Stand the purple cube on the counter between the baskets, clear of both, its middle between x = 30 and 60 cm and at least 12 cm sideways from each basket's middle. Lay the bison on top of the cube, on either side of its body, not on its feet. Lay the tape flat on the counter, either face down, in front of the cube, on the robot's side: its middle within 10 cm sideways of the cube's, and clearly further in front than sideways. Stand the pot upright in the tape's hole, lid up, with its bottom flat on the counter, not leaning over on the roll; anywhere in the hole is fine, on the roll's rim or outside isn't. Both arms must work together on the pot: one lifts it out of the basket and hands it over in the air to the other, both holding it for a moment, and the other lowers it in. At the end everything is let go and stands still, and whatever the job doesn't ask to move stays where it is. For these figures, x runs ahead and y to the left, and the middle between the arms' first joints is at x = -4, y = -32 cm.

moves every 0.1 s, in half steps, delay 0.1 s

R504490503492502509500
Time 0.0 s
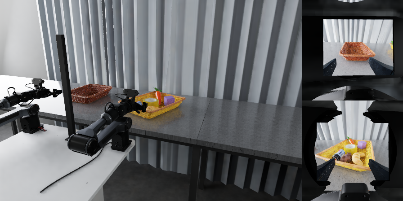C518 R481600533537515592593503463100 L341595579537510593593495464100

R505478507485502518500
R510466512480506525500
R515448517481508525500
R519446521484510524495
R522450524484512524495
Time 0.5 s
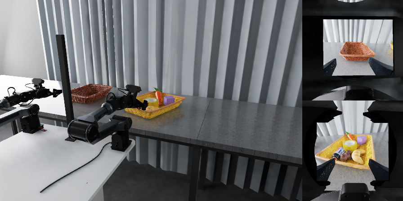C518 R482598534536531588591510459099 L341595579537510593593495464100

R526454529484514522495
R529454533484516522500
R532456540482520519500
R535458543483522517500
R541458548484524513500
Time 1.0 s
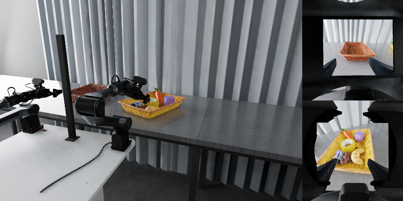C518 R486593540537549579584520449093 L341595579537510593593495464100

R546460549484524509500
R546466552483524507495
R546470552483526507495
R547476557485528504500
R549480557488530500500
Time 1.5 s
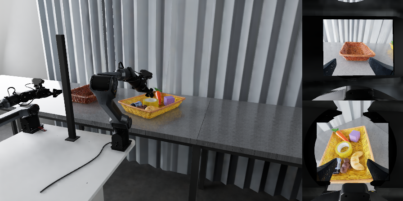C518 R494589550542562566572521433089 L341595579537510593593495464100

R551484559488530498500
R553486560489530496500
R555484560489530496495
R555482560489530494495
R555480556489528494495
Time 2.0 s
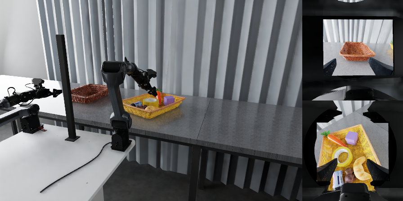C518 R501593565549571551556518419085 L341595579537510593593495464100

R556478552489528496500
R557474548489528496500
R556474542489526496500
R555472534488526498500
R552470527490524498500
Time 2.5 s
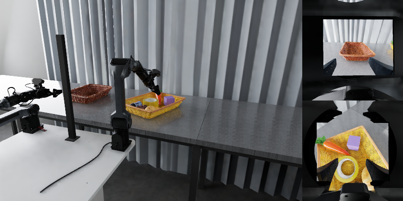C518 R508596580552576537544513411082 L341595579537510593593495464100

R541464509492520497500
R538462501493516495500
R537458498493514495500
R537456498493514495500
R530454489495512493500
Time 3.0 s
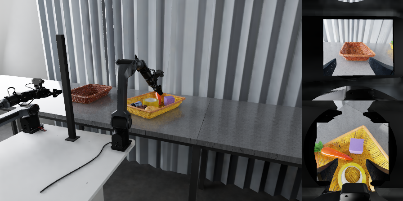C518 R513599588552581529535511407082 L341595579537510593593495464100

R529452485495510493500
R527450484495510491500
R529448487495510493500
R527448484495510493500
R527448482495510493500
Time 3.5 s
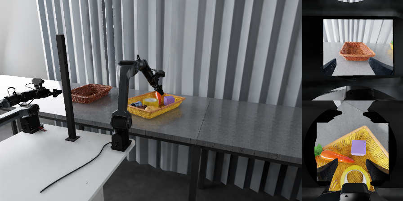C518 R515600592551582525532509406082 L341595579537510593593495464100

R526446480497508491500
R522444475497508491500
R521442471500506490500
R520442469500506490500
R518442469500506490500
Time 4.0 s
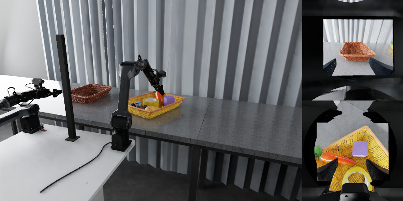C518 R516601594550583523530508405082 L341595579537510593593495464100

R518442469500506490500
R517442470500506490500
R517446472500506490500
R514456480501504492500
R508476487
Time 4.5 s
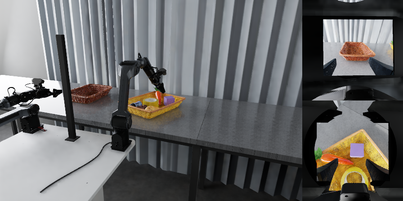C518 R518596591553582522529507404082 L341595579537510593593495464100

R503492494
hold
hold
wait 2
R522522504495500503500
R544542505489500504500
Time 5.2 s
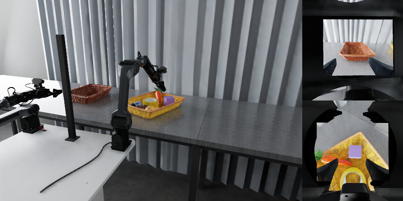C518 R519593590554581521528506404082 L341595579537510593593495464100

R545544508489502506500
R545560510488502508500
R545568510488500510500
R535558508490500509500
R523562508493500507500
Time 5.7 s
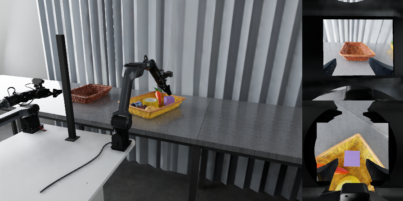C518 R529602590552584513527499404082 L341595579537510593593495464100

R510566510497500506500
R504564511
R503562507
R499542504
R500524502
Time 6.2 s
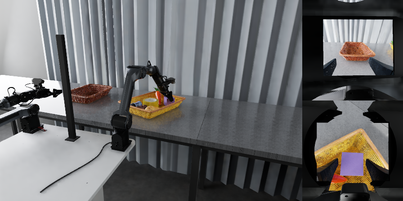C518 R531613591550586511528496404082 L341595579537510593593495464100

R498512500502502502460
R498510500502502502460
R498510500502502502460
R498510500502502502478
R498508500502502502478
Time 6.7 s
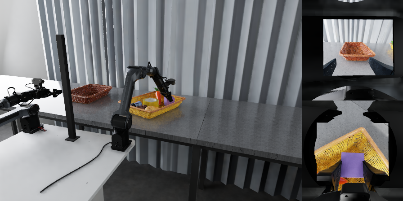C518 R532615591550586512528497404049 L341595579537510593593495464100

R498506500500502502479
R498464500502500500490
R498424500
R498430500
R498450498
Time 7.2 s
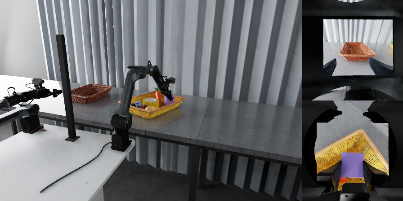C518 R532611592550586512527498404049 L341595579537510593593495464100

R496474497
R496482497
R498482500
R498482500
R498484500
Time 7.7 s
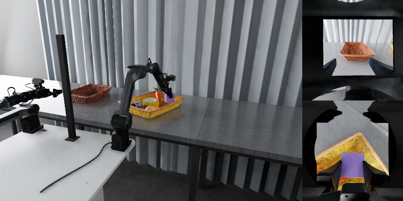C518 R532608592550586512527497404049 L341595579537510593593495464100

R498488500
R500494500
hold
hold
hold
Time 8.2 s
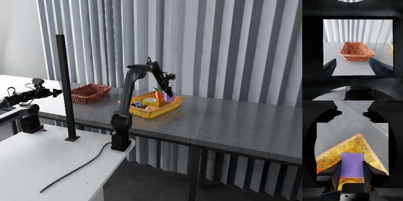C518 R532606592550586512527498404049 L341595579537510593593495464100

R464470506507494497490
R429440514511490494490
R409440521513486494490
R404456526509484493490
R413476524505486495490
R440492516503490496490
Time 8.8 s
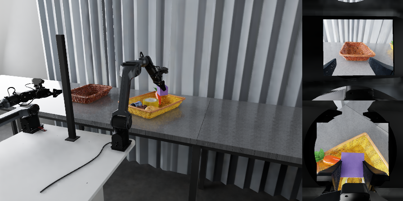C518 R518595595551583523535505407049 L341595579537510593593495464100

R442500518500490498490
R433504523500488498490
R424506528500486498490
R437506522500488498490
R436508519500488498490
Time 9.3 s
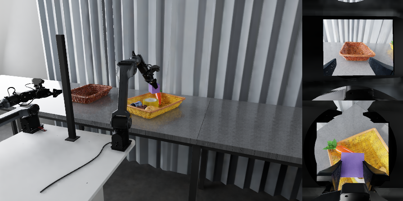C518 R504593600549582530544506410049 L341595579537510593593495464100

R430510518498488498490
R422510519498486498490
R439512514498488498490
R435512511500488498490
R429512510500488498490
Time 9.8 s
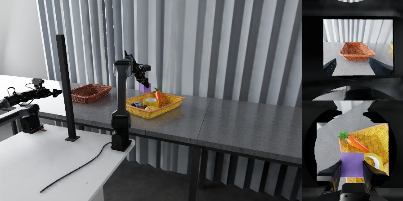C518 R489593603545582535552507415049 L341595579537510593593495464100

R419512512501486496490
R435510511501488496490
R436512507500486498490
R430512504500486498490
R418512504500484498490
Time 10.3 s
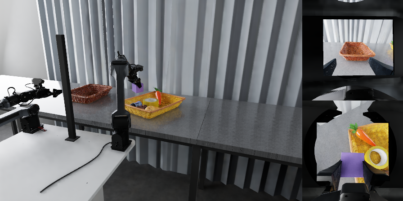C518 R475593604542582539560507420049 L341595579537510593593495464100

R434512505500488498490
R433512503501486496490
R429514498501486496490
R419514496501484496490
R436512497500488498490
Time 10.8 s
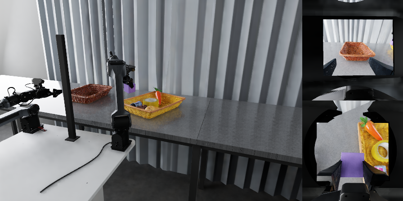C518 R460593604538582544567508427049 L341595579537510593593495464100

R436516495500488498490
R431520490498486498490
R421524486498484498490
R439520492499488496490
R440532494497490495490
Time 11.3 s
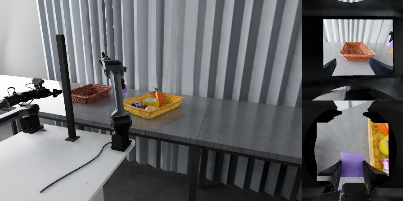C518 R445595602533582547575508434049 L341595579537510593593495464100

R438546495495490495490
R442554496493490495490
R452574498487492494490
R461584501485494493490
R473580503485496493490
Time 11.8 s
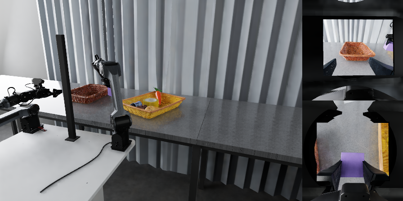C518 R434600600530583547579505439049 L341595579537510593593495464100

R479574503487498494490
R484564501491498494490
R488556500492500497490
R490552498492500497490
R494542497494500497490
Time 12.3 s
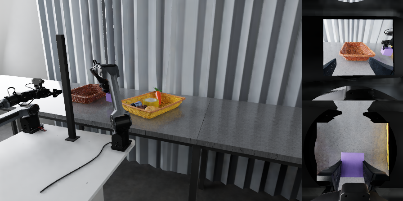C518 R430610601531585543580501440049 L341595579537510593593495464100

R497540495494500497490
R499540496494500497490
R499542496495500495490
R501544494495502495490
R501544494495502495490
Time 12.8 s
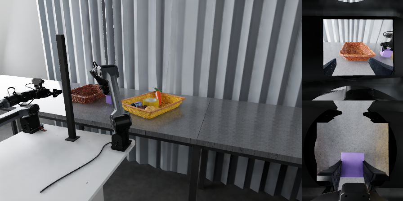C518 R430614601531585542580500440049 L341595579537510593593495464100

R501538496495500495490
R501530496495500495490
R503526496495500495490
R503524494495500495490
R503522494497500495490
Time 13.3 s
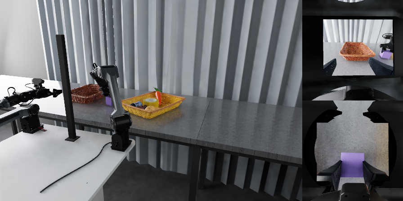C518 R430616601531586541580500440048 L341595579537510593593495464100

R501522496497500495490
R501518496
R502512498499500496533
R502506498498500498533
R502502498498500498524
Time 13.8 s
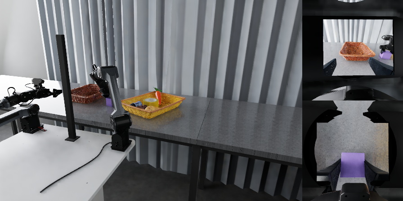C518 R430619601532586540580498440066 L341595579537510593593495464100

R500500498500500500505
hold
hold
hold
hold
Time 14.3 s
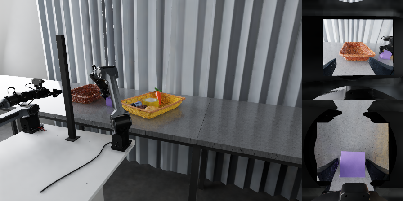C518 R430619600533586539580497440080 L341595579537510593593495464100

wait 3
R493458485506500503500
R483418471513500504500
R512396464511494504500
R545396463508490503500
R578432473496486501487
R591466479486484500487
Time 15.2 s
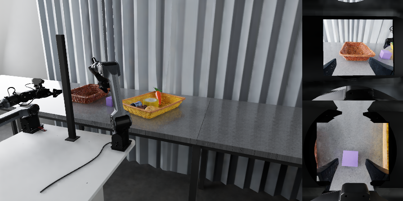C518 R431603596528583548582505444077 L341595579537510593593495464100

R586490484482484499493
R581502488480480499492
R579504489478478500492
R570506492480480501500
R569506489483478503491
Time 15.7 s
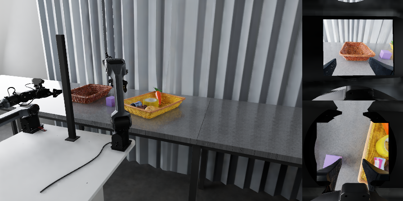C518 R450599592525588540588497452060 L341595579537510593593495464100

R572506484485476506491
R559506486487478506500
R557504487490476509491
R559504486492474509491
R548506490494478509495
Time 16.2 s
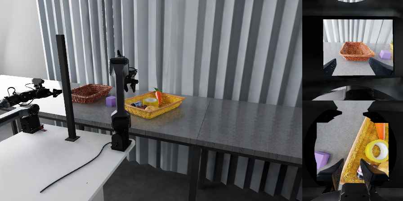C518 R466598587519593533594493465046 L341595579537510593593495464100

R548506492496478510489
R548506494496480511489
R545506496498482512495
R539508499498486512500
R528510501498488510500
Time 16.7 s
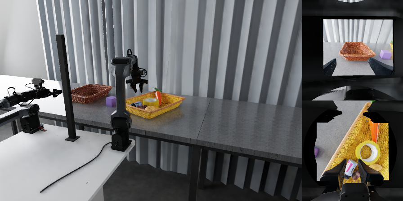C518 R479598583512595530597495478033 L341595579537510593593495464100

R520512503498490510500
R513510504500492510500
R509510506500494510500
R505510507500496510500
R503510509500496512500
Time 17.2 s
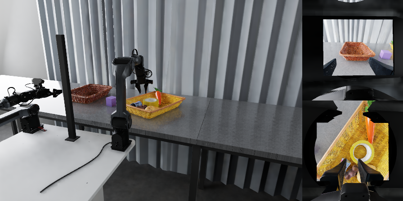C518 R486598581510595529598495483033 L341595579537510593593495464100

R502510511500498512500
R504512511500498512500
R500510514502498511500
R493510517502498511500
R489510518502498511500
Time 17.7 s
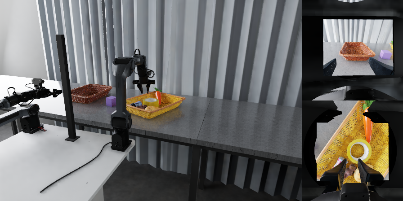C518 R489598580509596528599495484033 L341595579537510593593495464100

R487510518502498511500
R487510518502500511500
R487510518502500511500
R489510514503500509500
R494506511503500507500
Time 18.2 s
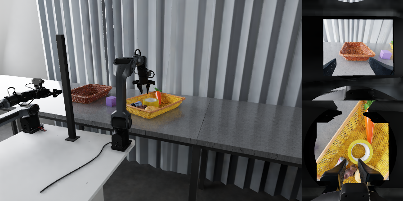C518 R488599581507596528599498485033 L341595579537510593593495464100

R499502508
R499498506
R499498504
hold
hold
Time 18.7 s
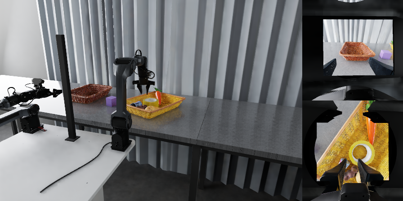C518 R488600582505596529599500485033 L341595579537510593593495464100

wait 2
R497526516496500501500
R497550530492500501500
R496558534491500503500
R497568528494500501500
R497572518
R496552510
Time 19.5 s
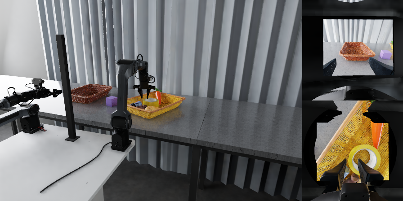C518 R488610587503597525599500485033 L341595579537510593593495464100

R496546501
R494540497
R494528497
R495516495
R495506493
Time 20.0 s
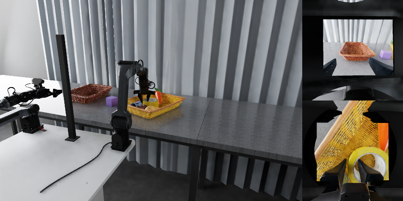C518 R488619588503597525599500485033 L341595579537510593593495464100

R495502493
R495502493496500501467
R495502493496500501467
R497502493498500500479
R497502493498500500482
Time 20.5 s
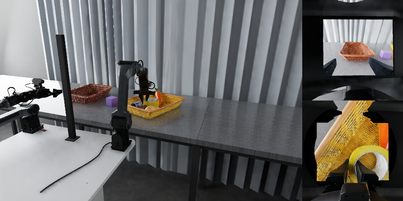C518 R488619588503597525599500485019 L341595579537510593593495464100

R497502493498500500482
R497502493498500500482
R497482495
R499462496
R501444496
R504428503
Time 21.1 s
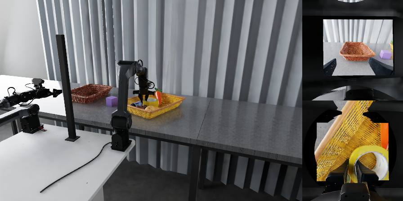C518 R487618587503598522599501485019 L341595579537510593593495464100

R507436509506500499490
R506450511509500497490
R505466509509500497490
R505472509509500497490
R507472509509500497490
